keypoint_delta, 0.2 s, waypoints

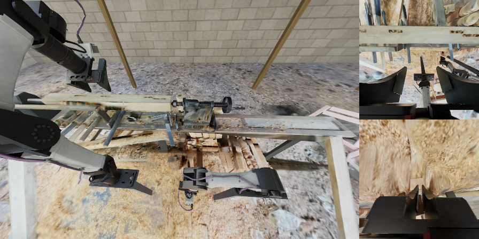R 56 1053 158, -11 99 8, -99 -11 9, 9. L -355 241 391, 3 86 50, 100 -2 -3, 87. Camera 564, -2 76 65, 100 2 0

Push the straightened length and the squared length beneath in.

R502500500497499500506500500 L500500500
